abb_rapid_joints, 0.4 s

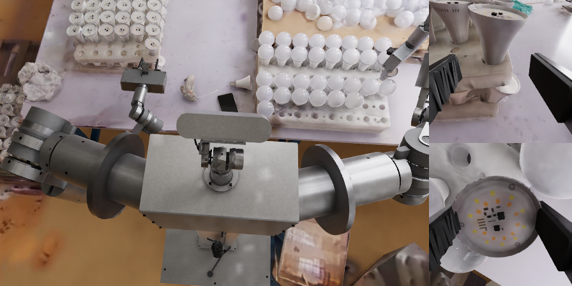R joints 149 -37 -98 -63 31 123 -52, 566 -661 167, 0 1 -100, 70 -71 0, 60. L joints 86 95 -69 -100 54 54 -42, 541 325 169, 94 1 -34, -1 -100 -5, 56. Camera -249 4 1370, 35 2 -94, 6 -100 0
T_ROB_R: MoveAbsJ [148.7,-37.5,-98.0,-63.0,31.1,123.1,-52.4], vmax, fine, tool0;
T_ROB_R: g_MoveTo 59.7;
T_ROB_L: MoveAbsJ [86.1,94.8,-68.6,-100.0,53.8,54.0,-41.7], vmax, fine, tool0;
T_ROB_L: g_MoveTo 55.7;

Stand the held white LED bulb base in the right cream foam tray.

T_ROB_R: MoveAbsJ [145.7,-37.8,-97.6,-62.0,31.6,119.8,-52.2], vmax, fine, tool0;
T_ROB_R: g_MoveTo 54.5;
T_ROB_L: MoveAbsJ [78.4,92.4,-69.6,-88.7,54.1,52.8,-40.7], vmax, fine, tool0;
